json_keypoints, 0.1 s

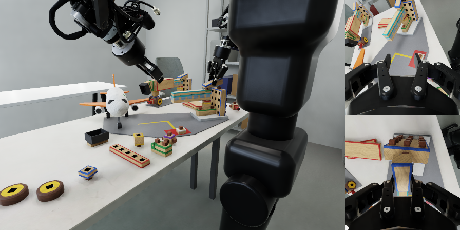R 317 -241 176, 23 8 -97, -86 49 -17, 32. L 318 142 234, 14 -81 -57, -92 10 -37, 50. Camera -131 587 296, 62 -73 -29, -77 -64 0
{"right": {"points": [288.8, -250.3, 292.7, 338.9, -253.5, 180.7, 294.6, -228.1, 172.1]}, "left": {"points": [300.6, 239.1, 301.9, 285.0, 145.3, 220.7, 350.0, 138.5, 246.5]}}

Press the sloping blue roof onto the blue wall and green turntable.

{"right": {"points": [288.2, -253.8, 291.8, 323.7, -248.4, 176.8, 306.3, -238.1, 173.7]}, "left": {"points": [300.5, 238.8, 301.9, 284.2, 145.1, 220.3, 350.6, 138.1, 246.7]}}
